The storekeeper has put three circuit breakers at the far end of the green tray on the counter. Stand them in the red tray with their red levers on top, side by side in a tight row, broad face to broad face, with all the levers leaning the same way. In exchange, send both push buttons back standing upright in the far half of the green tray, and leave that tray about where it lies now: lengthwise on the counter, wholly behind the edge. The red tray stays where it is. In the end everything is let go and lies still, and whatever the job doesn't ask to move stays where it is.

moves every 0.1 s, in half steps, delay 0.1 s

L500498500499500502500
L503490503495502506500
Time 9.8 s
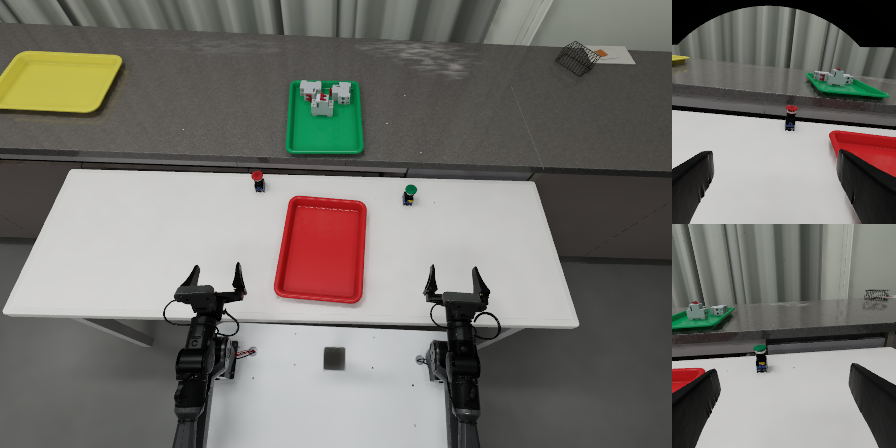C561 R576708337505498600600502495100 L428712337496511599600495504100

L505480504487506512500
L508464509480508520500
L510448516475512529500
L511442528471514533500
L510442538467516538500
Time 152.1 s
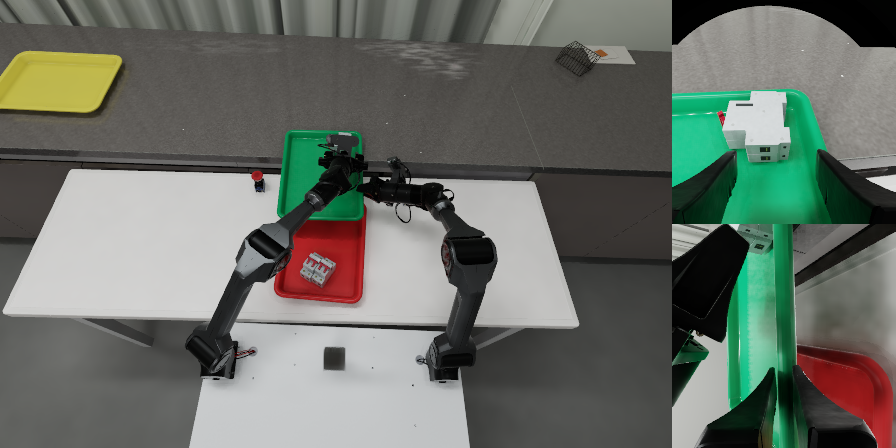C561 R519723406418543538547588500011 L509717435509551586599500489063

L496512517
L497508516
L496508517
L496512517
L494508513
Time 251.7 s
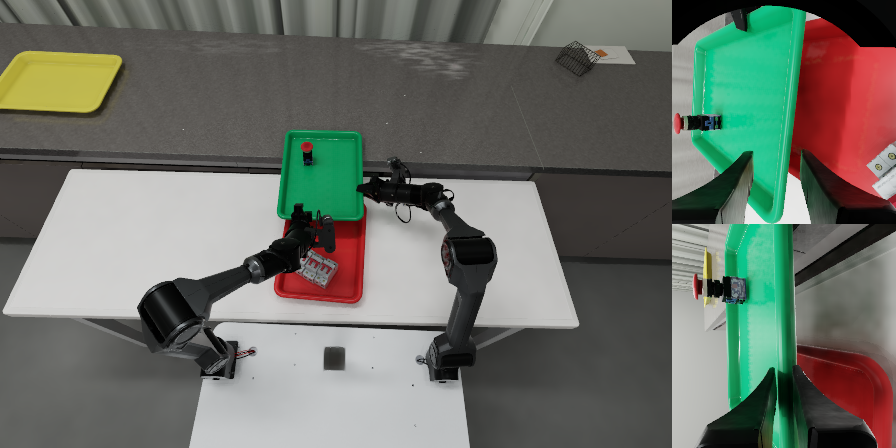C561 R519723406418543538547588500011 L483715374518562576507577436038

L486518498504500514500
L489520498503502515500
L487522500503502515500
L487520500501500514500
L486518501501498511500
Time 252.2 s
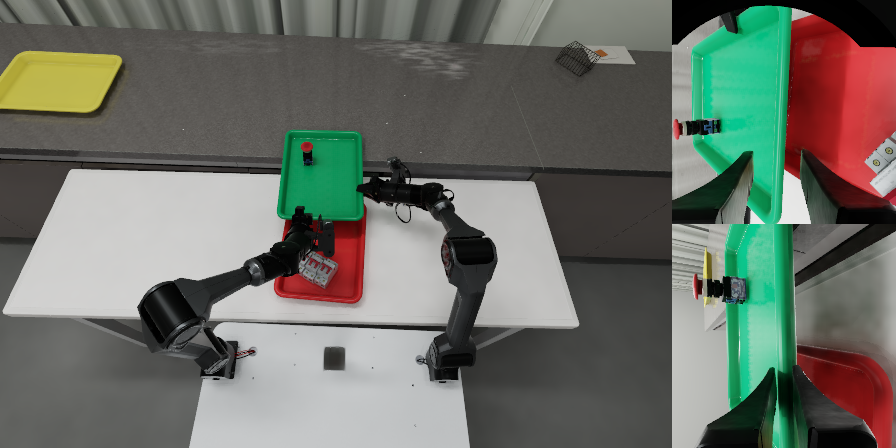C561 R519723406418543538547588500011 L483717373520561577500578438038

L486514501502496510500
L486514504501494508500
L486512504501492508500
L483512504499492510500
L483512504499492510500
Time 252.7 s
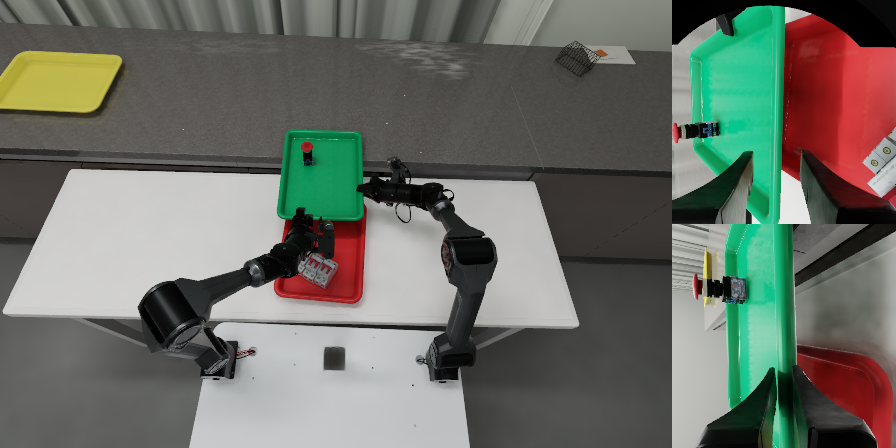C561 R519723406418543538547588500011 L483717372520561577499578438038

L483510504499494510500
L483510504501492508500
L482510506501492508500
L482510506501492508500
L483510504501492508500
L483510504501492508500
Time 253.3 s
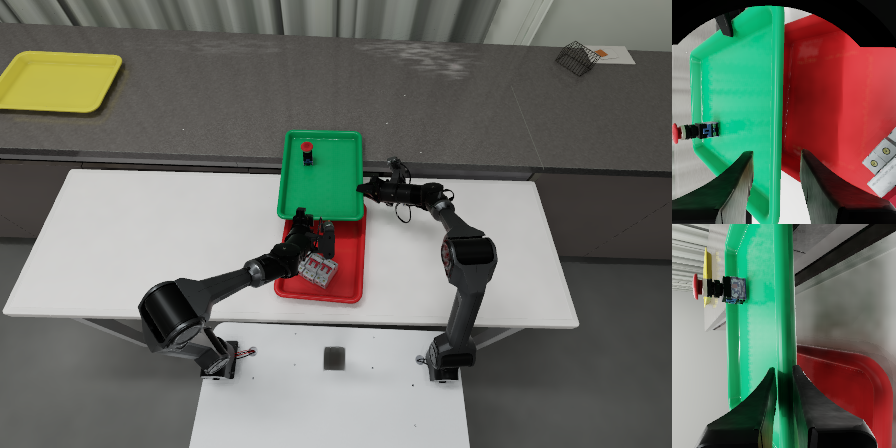C561 R519723406418543538547588500011 L484717372520561577499578438038

L483510504499492510500
L482520521499492510500
L483528535499494510500
L486524535501494508500
L484518537502492507500
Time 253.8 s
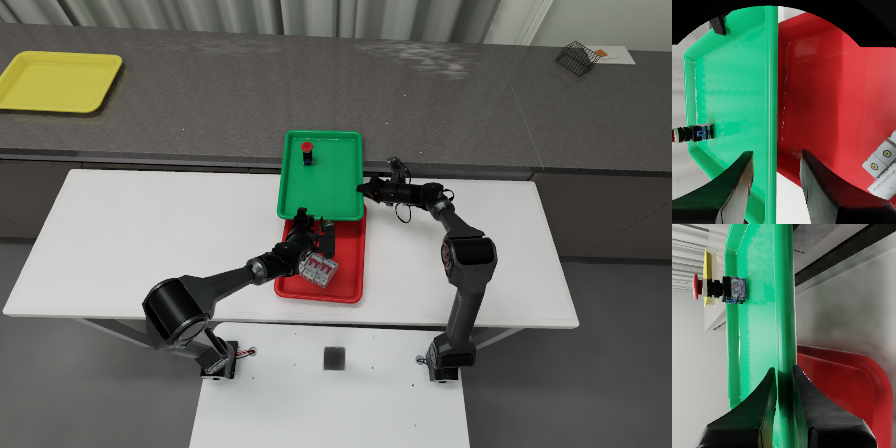C561 R519723406418543538547588500011 L484721375520562576498577437038

L484514537502490507500
L484514537503490505500
L484512531503490505500
L484510528503490505500
L482508527503490505500
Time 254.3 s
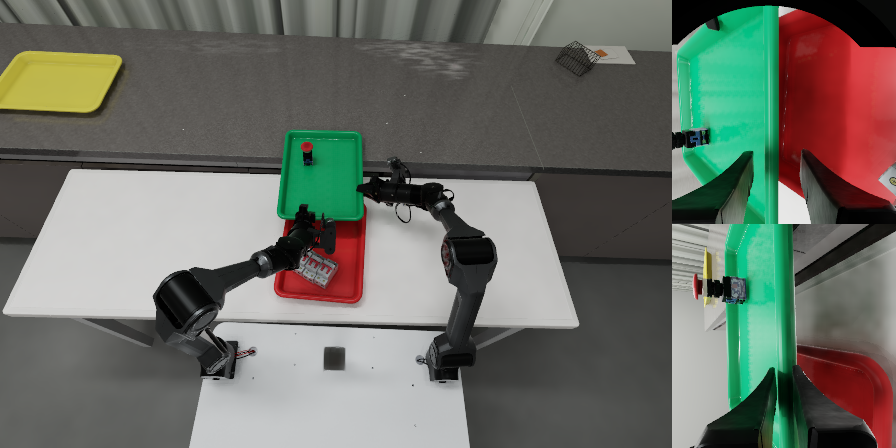C561 R519723406418543538547588500011 L485724379521562575497577437038

L482508527502490507500
L482508527503490505500
L482506524505490507500
L480502520505490507500
L480500517503488505500
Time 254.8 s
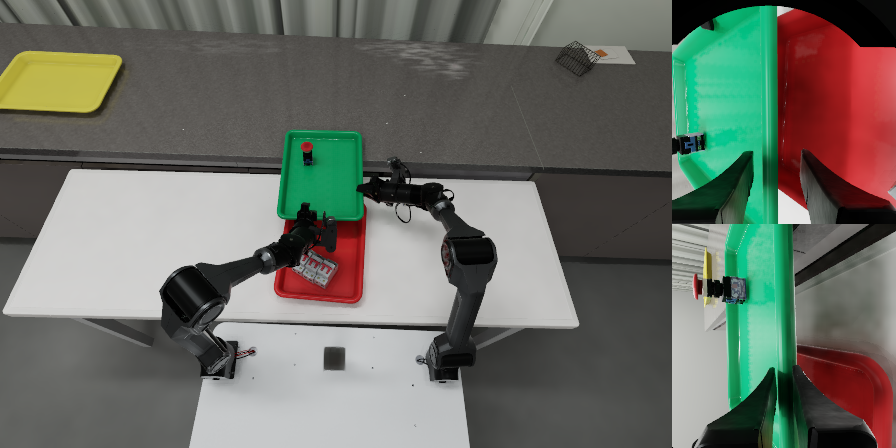C561 R519723406418543538547588500011 L485726381522563575496577437038

L479496516503488505500
L478496513503488505500
L478498513503488505500
L478498513503488505500
L477498512503488505500
L477498512503488505500
L478498513503488505500
L478498513503488505500
L477498512503488505500
L477498512503488505500
L478498513503488505500
L478498513503488505462
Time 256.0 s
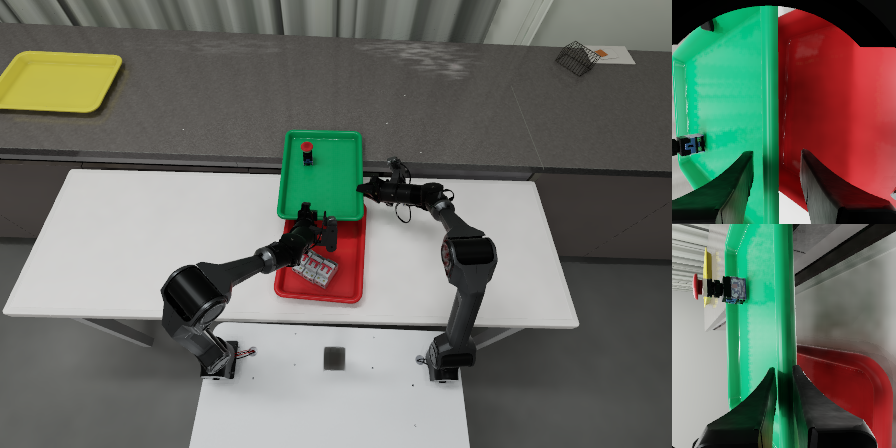C561 R519723406418543538547588500011 L486726381522563575497577437038

L477498512503488505462
L477498512503488505477
L475502510503490508489
L475502510502490510489
L475502510502490510489
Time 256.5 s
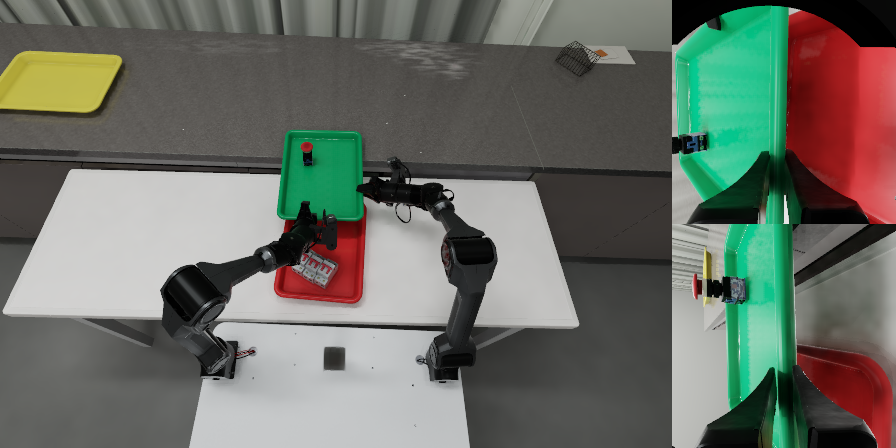C561 R519723406418543538547588500011 L486725382522562575499577437012

L475502510502490510490
L475504510502490510490
L475502510502490510490
L475502510502490510490
L475502510502490510490
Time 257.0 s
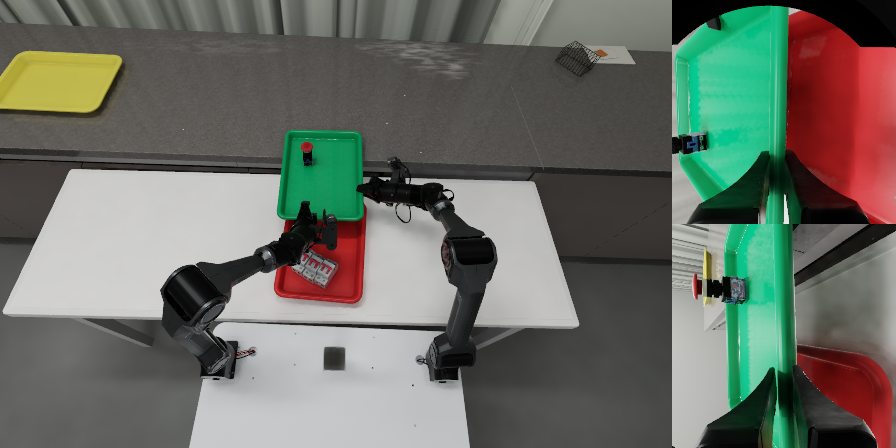C561 R519723406418543538547588500011 L486725382522562575499577436012

L475504510502490510490
L475504510504490511490
L475504510503490508490
L474502509503490508490
L474504509504490511490
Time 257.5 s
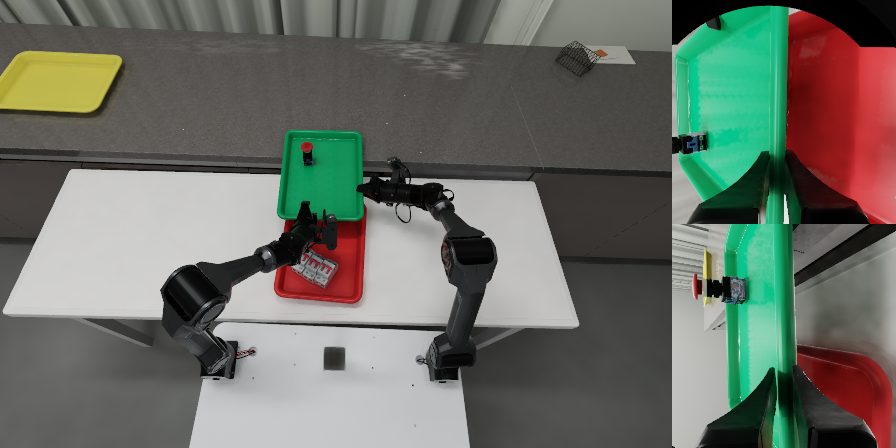C561 R519723406418543538547588500011 L486725382522562575499577437012

L477504509504490511490
L474502509502490510490
L474502509502490510490
R500500500500500500540 L474502509502490510490
R500500500500500500540 L474502509502490510490
R500500500500500500540 L474504509504490511490
R500500500503498500522 L474504509504490511490
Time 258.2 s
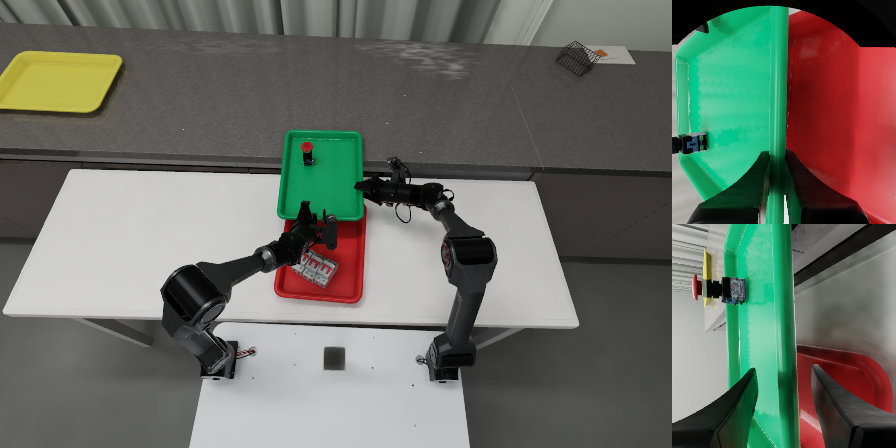C561 R519723406418543538546589499057 L486725382522562575499577436012

R500500500503498500508 L474504509502490510490
L474504509502490510490
L474504509502490510490
L474504509502490510490
L474504509502490510490
L474502509502490510490
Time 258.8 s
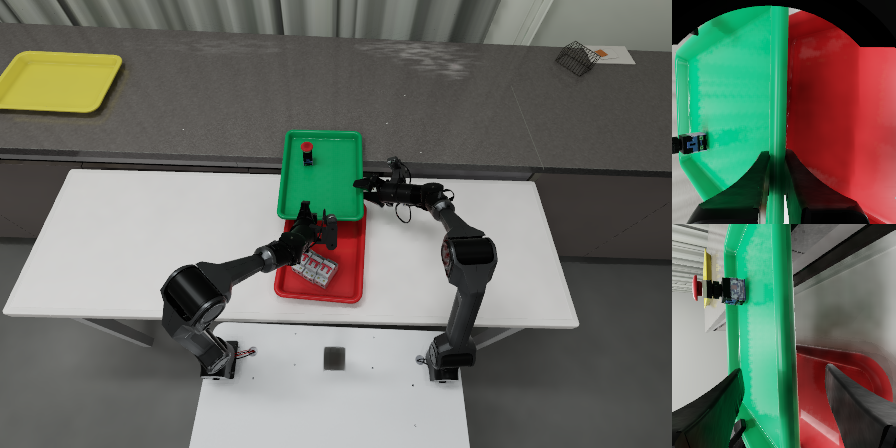C561 R520723406419543539547588499062 L486725382522562575499577436012

L475504508502490510490
R516492490 L477502509503492508490
R533484483 L477502509503490508490
R552476476503498497500 L477504509503490508490
R562472474508496494500 L477504509503490508490
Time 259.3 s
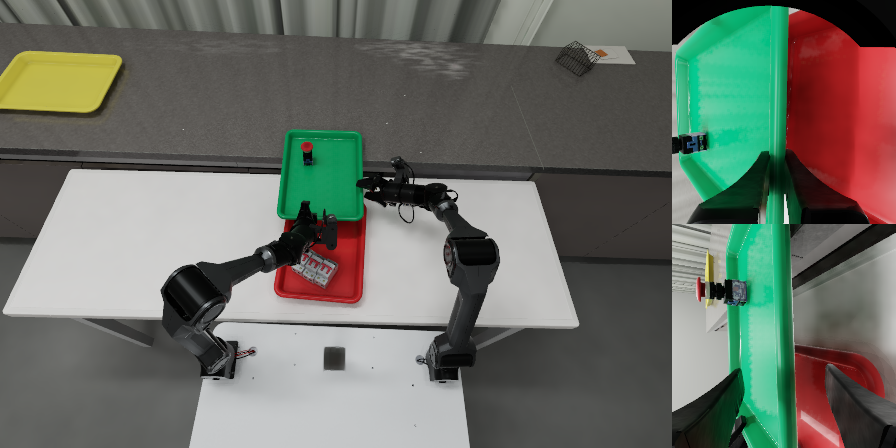C561 R524721405419542539546589500062 L486725382522562575499577437012

R562478480519492487500 L475502508503490508490
R560488488527488481500 L475502508502490510490
R555498497534486476500 L475502508502490510490
R554502502535484475500 L475502508503490508490
R551500505538484474500 L475502508503490508490
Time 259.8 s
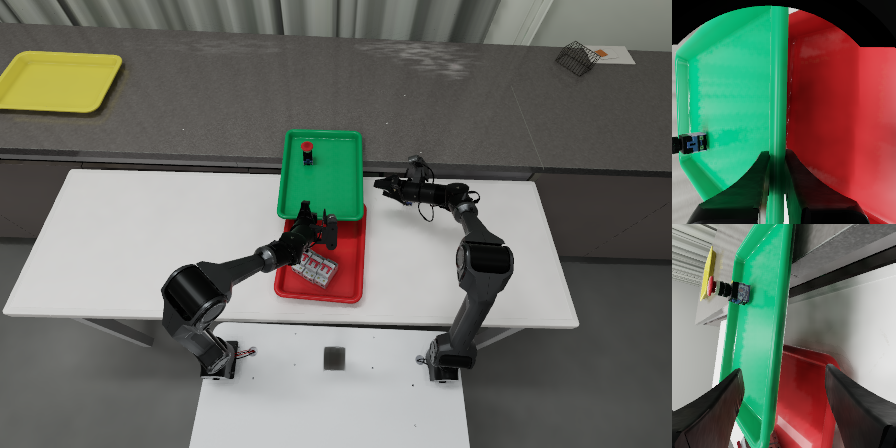C561 R537718404421544542555581519062 L486725382521562575498577437012

R550498506539484473500 L475502508502490507490
R550498509539484473500 L475502508503490508490
R549498510539484473500 L475502508503490508490
R549500510538484472500 L476502506502490507490
R549504510538484472500 L475502508503490508490
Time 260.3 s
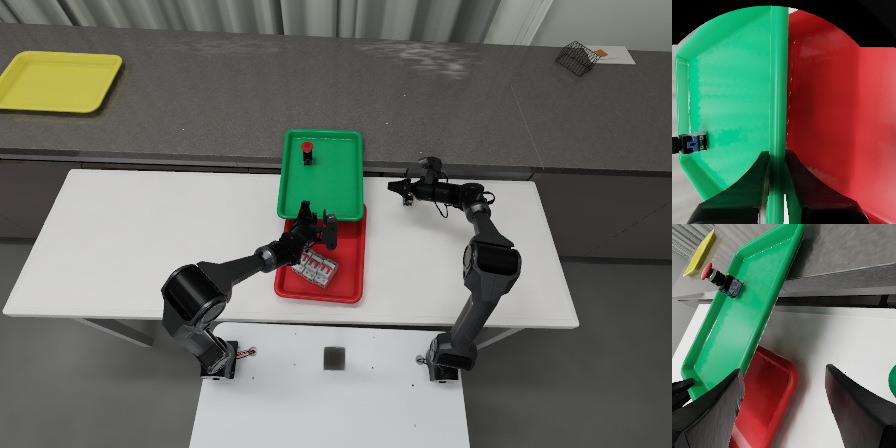C561 R549718406425546546565559547062 L486725382521562575498578437012

R549508510536484470500 L475502508503490508490
R549512510535484469500 L475502508502490507490
R550516509532482469500 L475502508502490507490
R550518509532482469500 L476502506503490508490
R550522509532482469500 L478502507502490507490
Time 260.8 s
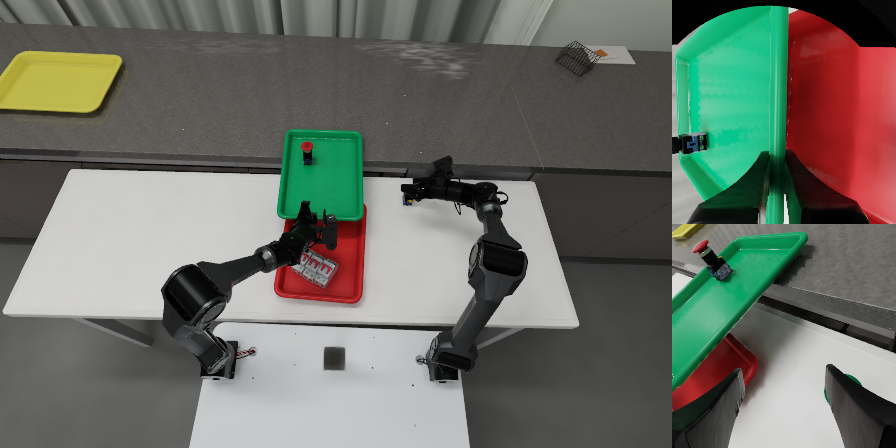C561 R559719408428549549568533566062 L486725382521562576498578437012

R547522509528484471500 L475502508502490507490
R533518507521488479500 L475502508503490508490
R526518504516490482500 L476502506502490507490
R520520504512492484500 L476502506502490507490
R520520504509492487500 L475502508503490508490
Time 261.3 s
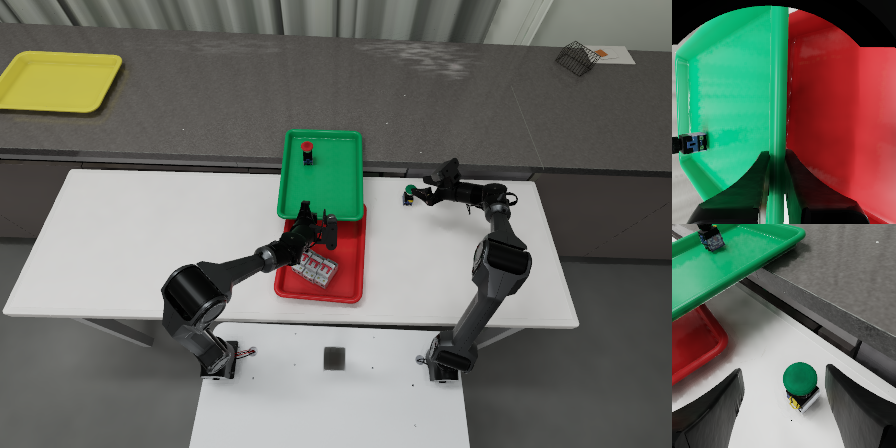C561 R566722409432552551564511576062 L486725382521562576498578437012

R517520504508494488500 L475502508502490507490
R513516503505496491500 L476502506502490507490
R509516502504496493500 L475502508503490508490
R509518502501496493500 L476502506502490507490
R509522502502496491500 L476502506502490507490
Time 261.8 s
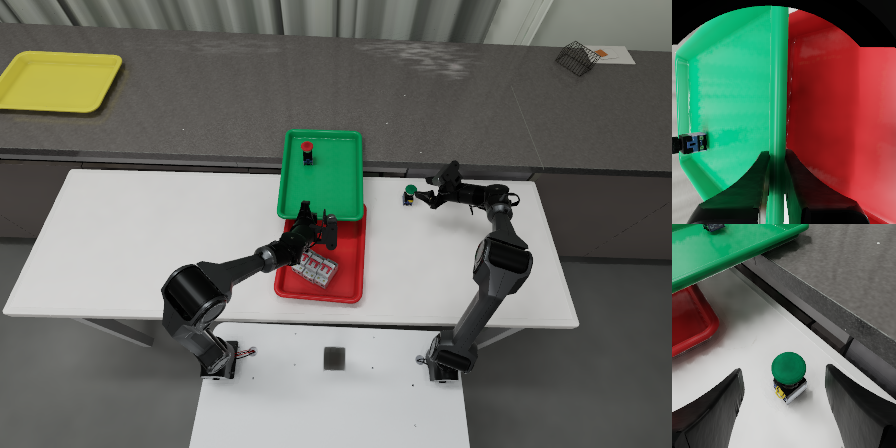C561 R568725409433554550561503579062 L486725382521562576498578437012

R509520502501496493500 L475502508503490508490
R506516502 L475502508502490507490
R505510504 L475502508502490507490
R503506503 L476502506503490508490
R502506501 L478502507502490507490
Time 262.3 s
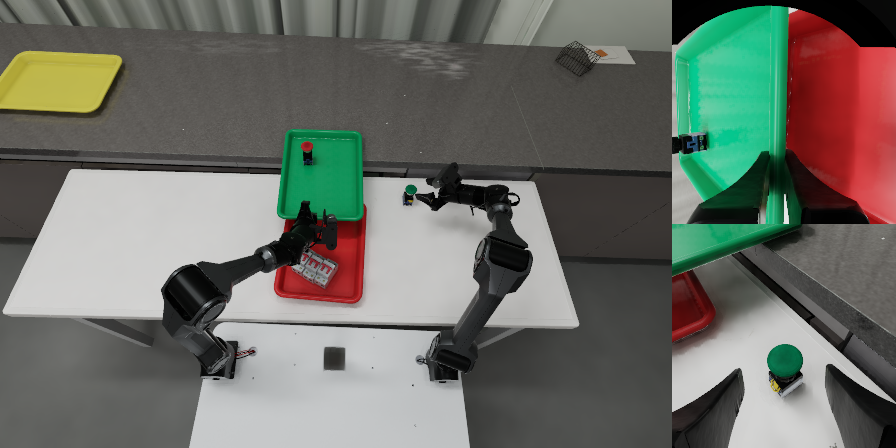C561 R569726409433556550560500580062 L486725382521562576498578437012

R502506501 L475502508502490507490
R502506501 L475502508503490508490
R502506501 L476502506502490507490
R502506501 L476502506502490507490
R502506501 L476502506503490508490
R502506501 L475502508502490507490
L475502508502490507490
L475502508503490508490
L478502507502490507490
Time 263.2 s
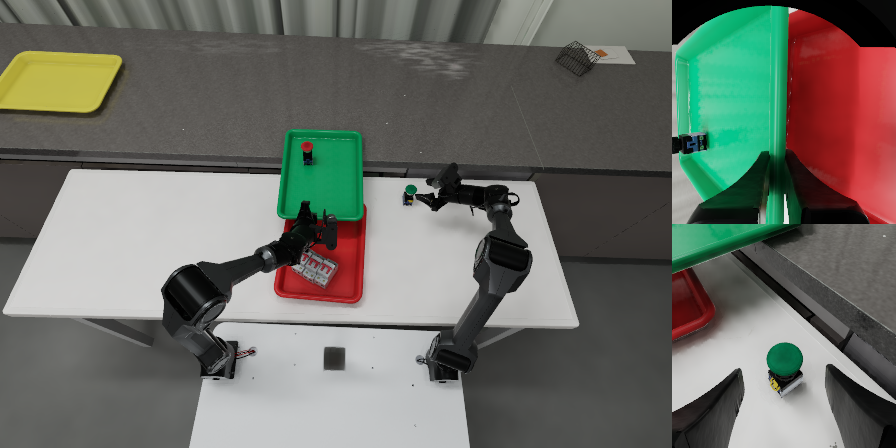C561 R569727409433556549559500580062 L486725382521562576498578437012

L476502506502490507490
R493512508 L475502508503490508490
R484524513 L475502508502490507490
R476534519 L475502508502490507490
R473532522 L476502506503490508490
R474524518 L478502507502490507490
R477518515 L475502508502490507490
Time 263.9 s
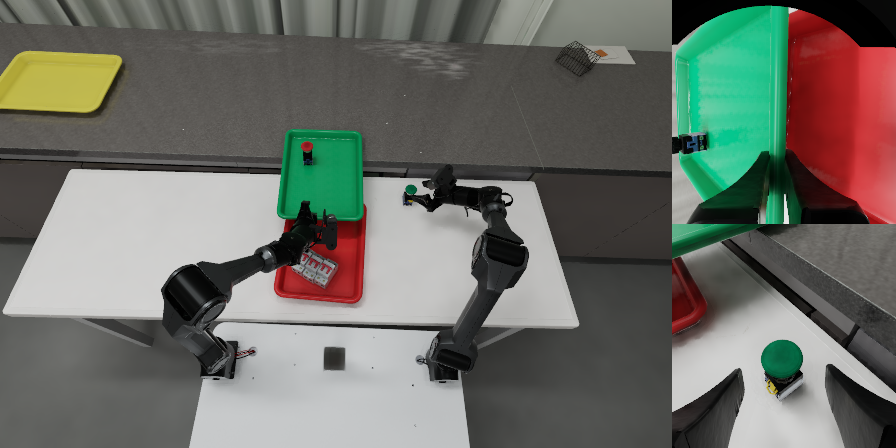C561 R567734412434557549560502580062 L486725382521562576498578437012

R480512514 L476502506503490508490
R480510514 L476502506502490507490
R484506510 L475502508502490507490
R484504510 L475502508503490508490
R485502511 L476502506502490507490
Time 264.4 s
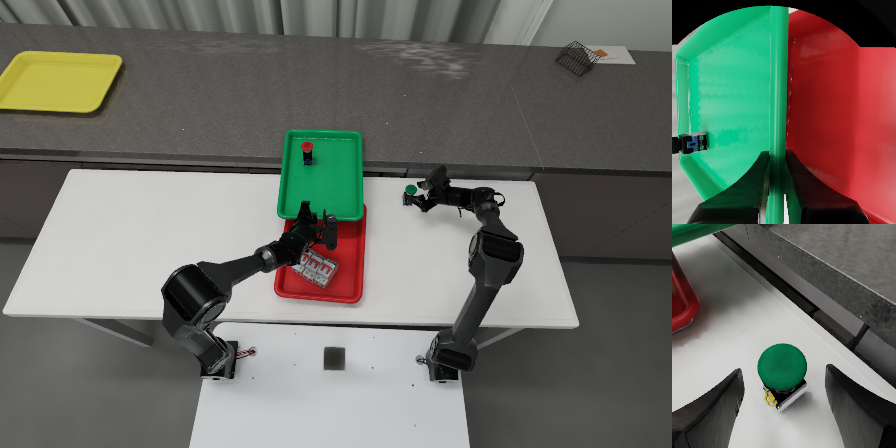C561 R564737414434557549561502580062 L486725382521562576498578437012

R482504511 L476502506502490507490
R482504511 L475502508503490508490
R486500507 L475502508502490507490
R490496505 L476502506502490507490
R493492505 L476502506503490508490
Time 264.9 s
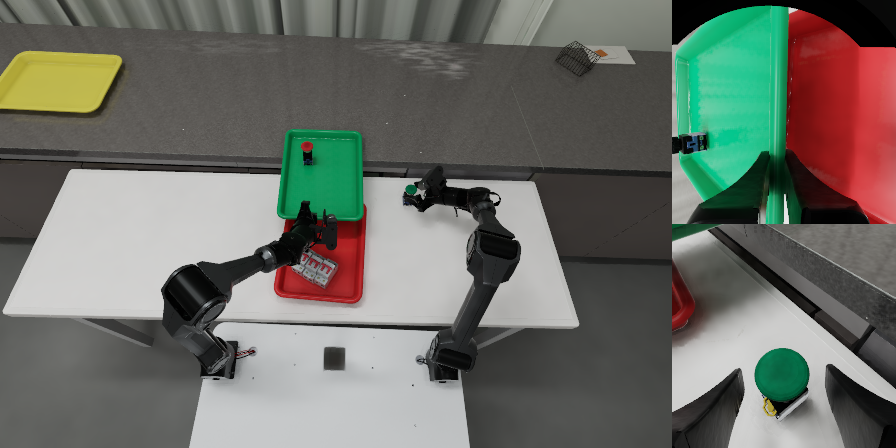C561 R563738415434557549561502580062 L486725382521562576498578437012

R492492503 L476502506502490507490
R493492502 L475502508502490507490
R493494502 L475502508503490508490
R493494502 L476502506502490507490
R493492502 L476502506502490507490
R493492502 L475502508503490508490
R493494502 L475502508502490507490
R493494502 L476502506502490507490
R493494502 L476502506503490508490
R493492502 L476502506502490507490
R493492502503500500460 L475502508502490507490
R493494502503500500460 L475502508503490508490
R493494502503500500460 L476502506502490507490
R494494500503498500464 L476502506502490507490
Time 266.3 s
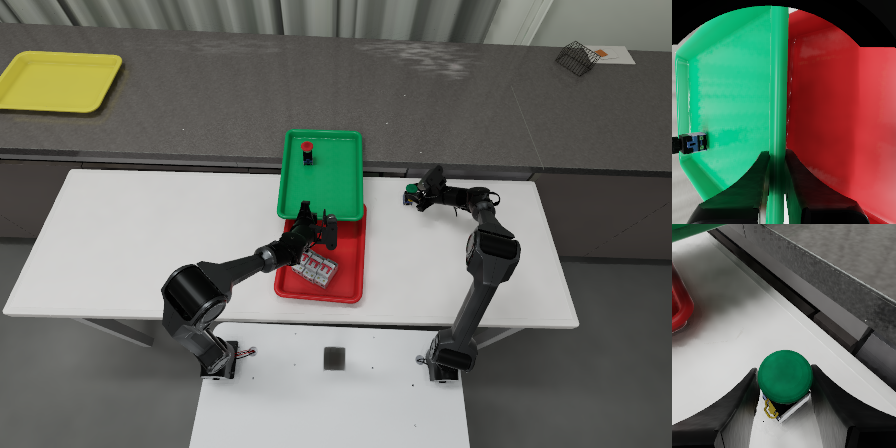C561 R563738415434557550561501579038 L486725382521562576498578437012

R494494500502498501464 L476502506503490508490
R494494500502498501464 L475502508502490507490
R494494500 L475502508502490507490
R494494498 L476502506503490508490
R494476498 L478502507502490507490
R493460499 L475502508502490507490
R490444499 L476502506503490508490
R489432498 L476502506502490507490
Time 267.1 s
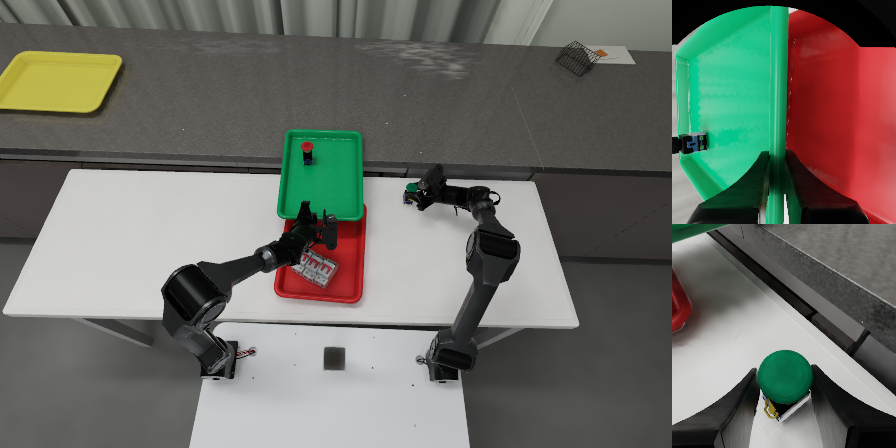C561 R563735416434557550561501579038 L486725382521562576498578437012

R479420503499500502490 L475502508502490507490
R471414509497502500490 L475502508503490508490
R468422512496504499490 L476502506502490507490
R468434512496504499490 L476502506502490507490
R479456509 L475502508502490510490
